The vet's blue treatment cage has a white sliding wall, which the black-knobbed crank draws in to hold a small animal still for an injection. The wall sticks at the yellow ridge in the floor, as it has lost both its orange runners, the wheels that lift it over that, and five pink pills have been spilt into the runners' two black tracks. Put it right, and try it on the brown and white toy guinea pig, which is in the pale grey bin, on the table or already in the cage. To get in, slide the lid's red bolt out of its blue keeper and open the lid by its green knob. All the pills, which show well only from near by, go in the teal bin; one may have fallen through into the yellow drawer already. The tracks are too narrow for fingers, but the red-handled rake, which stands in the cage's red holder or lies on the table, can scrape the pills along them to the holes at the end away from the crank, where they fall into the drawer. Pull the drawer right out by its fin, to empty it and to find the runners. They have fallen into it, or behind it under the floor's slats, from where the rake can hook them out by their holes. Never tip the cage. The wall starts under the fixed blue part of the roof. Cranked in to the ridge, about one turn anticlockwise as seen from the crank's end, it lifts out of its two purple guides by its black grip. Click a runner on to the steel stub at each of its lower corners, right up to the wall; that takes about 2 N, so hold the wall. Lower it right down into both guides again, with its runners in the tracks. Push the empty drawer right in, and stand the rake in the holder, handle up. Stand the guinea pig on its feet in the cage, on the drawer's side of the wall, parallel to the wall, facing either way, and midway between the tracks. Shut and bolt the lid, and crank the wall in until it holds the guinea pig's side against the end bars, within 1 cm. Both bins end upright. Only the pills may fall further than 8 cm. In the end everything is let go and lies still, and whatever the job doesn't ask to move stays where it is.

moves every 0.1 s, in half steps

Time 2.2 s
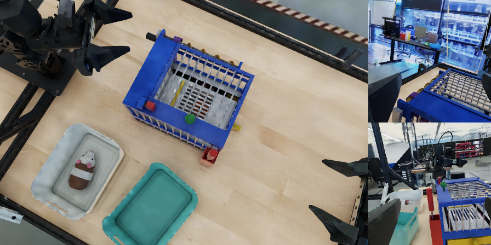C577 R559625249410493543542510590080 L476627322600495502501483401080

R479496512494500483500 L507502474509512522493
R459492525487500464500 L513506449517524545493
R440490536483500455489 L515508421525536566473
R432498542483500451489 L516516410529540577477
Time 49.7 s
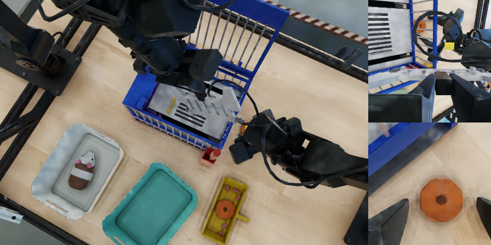C577 R545681283480587546591499541063 L509622289557578472570437467014

R494520514501500502470
R498508505501500502470
R500500500500500500481
R500500500500500500489
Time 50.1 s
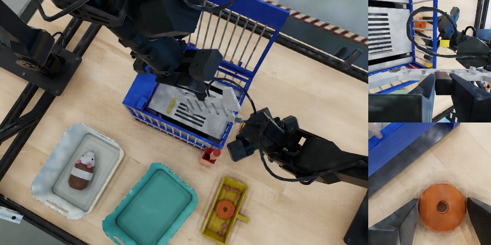C577 R545683285480586546591500541045 L509622289557578472570437467014

R500500500500500500489
R500500500500500500489
R501474497
R502446499
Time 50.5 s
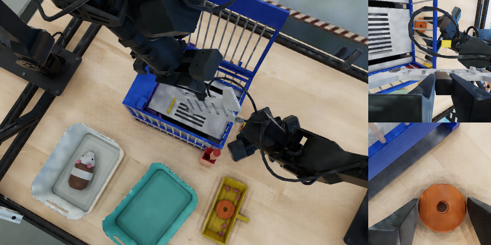C577 R545680284480587546591500541045 L509622289557578472570437467014

R500406496511488513490
R501386488518476523490
R498376479529466533490
R496372473536462538490
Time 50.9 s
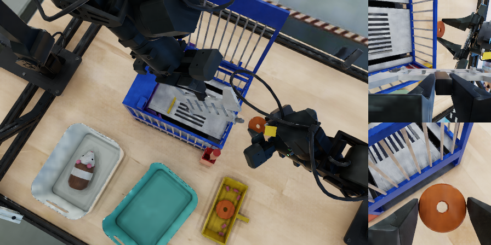C577 R544657282457574552582508556045 L509622289557578472570437467014

R500370469542460540490
R506368466542460540490
R500370462542460540490
R495370462544462541490
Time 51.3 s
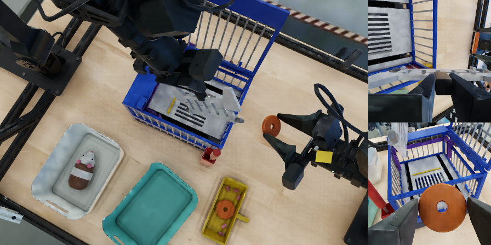C577 R543631276426542552561509579045 L509622289557578472570437467014

R465382473542464535490
R438396483539464530490
R434452501524478517490
R445508515510492506490
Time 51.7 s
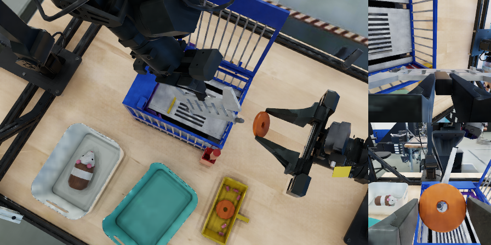C577 R532616274411518542543500591045 L509622289557578472570437467014

R471522514
R491508504
hold
hold
R492506502
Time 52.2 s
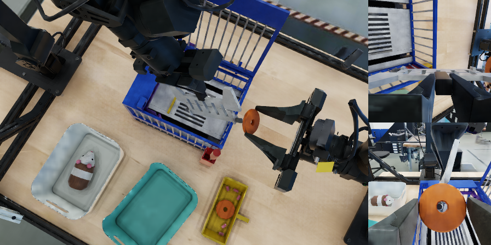C577 R530619275411518542543499590045 L509622289557578472570437467014

R483512506499500503490
R481512507
R486510507
R487510506
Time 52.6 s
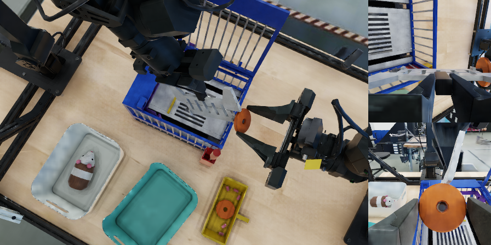C577 R527621276411517542543500590045 L509622289557578472570437467014

R487508506
R489508505
R489508505
R493504503
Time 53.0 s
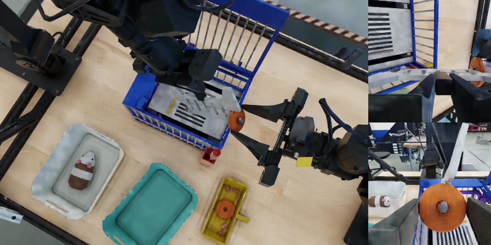C577 R525623277411517542543500590045 L509622289556578472570437467014

R496502500
hold
hold
L502496499
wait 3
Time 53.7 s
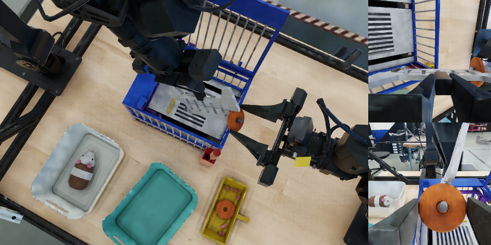C577 R524624277411517542543500590045 L509622289556578472571438466014

R500496500501500502515
R498498501500500500515 L502496499
R498498501500500500512 L504496498
hold
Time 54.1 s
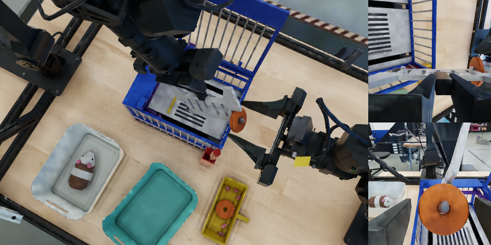C577 R524623277411517542543500590059 L509621289557577472570437467014

hold
hold
R522482490 L492502506515518495490
R541466480 L484504512531536490490
R537488462520480481500 L481502516545554483490
